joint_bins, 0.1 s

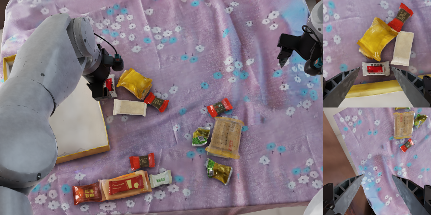R joints 54 -63 -121 -105 6 -32 4, 294 -444 157, 0 0 -100, 71 71 0, 66. L joints 9 -99 47 -28 -52 3 -55, 521 -40 27, 3 -21 -98, -93 34 -10, 76. Camera 100 2 825, 34 -17 -93, -44 -90 0

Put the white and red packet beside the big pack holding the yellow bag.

128 128 128 128 128 128 128 202 119 133 126 115 127 132 129 237
